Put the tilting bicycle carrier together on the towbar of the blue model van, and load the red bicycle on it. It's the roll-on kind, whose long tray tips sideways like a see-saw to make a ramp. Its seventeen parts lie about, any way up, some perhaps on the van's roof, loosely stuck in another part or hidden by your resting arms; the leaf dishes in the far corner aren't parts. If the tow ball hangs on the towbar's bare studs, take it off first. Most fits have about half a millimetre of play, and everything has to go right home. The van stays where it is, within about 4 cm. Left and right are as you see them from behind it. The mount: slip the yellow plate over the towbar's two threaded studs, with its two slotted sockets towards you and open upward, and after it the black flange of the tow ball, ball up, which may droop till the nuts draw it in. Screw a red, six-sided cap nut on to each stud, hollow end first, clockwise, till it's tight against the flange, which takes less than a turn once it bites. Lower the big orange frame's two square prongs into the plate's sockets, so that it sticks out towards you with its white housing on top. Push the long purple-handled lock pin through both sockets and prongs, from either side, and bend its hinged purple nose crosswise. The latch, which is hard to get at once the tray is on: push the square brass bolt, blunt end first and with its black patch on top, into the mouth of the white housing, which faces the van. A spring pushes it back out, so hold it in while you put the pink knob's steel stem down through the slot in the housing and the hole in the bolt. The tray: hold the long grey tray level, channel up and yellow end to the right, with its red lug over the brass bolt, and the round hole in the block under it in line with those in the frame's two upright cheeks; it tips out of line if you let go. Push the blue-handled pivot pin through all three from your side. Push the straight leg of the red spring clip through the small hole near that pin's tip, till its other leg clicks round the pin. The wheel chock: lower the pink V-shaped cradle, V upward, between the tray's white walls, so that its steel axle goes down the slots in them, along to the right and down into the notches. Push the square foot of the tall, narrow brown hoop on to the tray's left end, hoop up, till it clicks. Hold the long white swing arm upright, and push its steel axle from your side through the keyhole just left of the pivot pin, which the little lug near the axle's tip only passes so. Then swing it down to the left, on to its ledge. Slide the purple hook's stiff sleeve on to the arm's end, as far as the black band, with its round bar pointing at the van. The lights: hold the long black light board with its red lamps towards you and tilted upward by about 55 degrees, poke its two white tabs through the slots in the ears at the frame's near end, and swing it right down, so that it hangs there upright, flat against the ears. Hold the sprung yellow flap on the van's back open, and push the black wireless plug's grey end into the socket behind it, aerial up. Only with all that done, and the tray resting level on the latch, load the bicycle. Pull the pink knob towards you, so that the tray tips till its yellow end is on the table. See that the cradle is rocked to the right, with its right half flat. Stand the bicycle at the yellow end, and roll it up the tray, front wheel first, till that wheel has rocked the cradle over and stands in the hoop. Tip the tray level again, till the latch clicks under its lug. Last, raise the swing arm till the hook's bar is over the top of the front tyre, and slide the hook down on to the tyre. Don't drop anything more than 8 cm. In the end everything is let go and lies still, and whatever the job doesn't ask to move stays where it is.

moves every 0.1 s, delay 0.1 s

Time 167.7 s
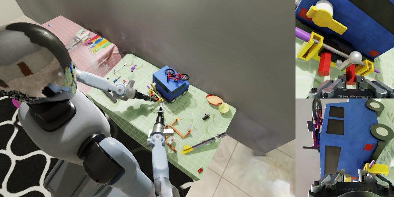C557 R525751410512510599509599489025e519703254 L518769422580559511551444435017e377686424

L499500501515500511500
L499500501515500512500
L499500501515500512500
L499500501514500511500
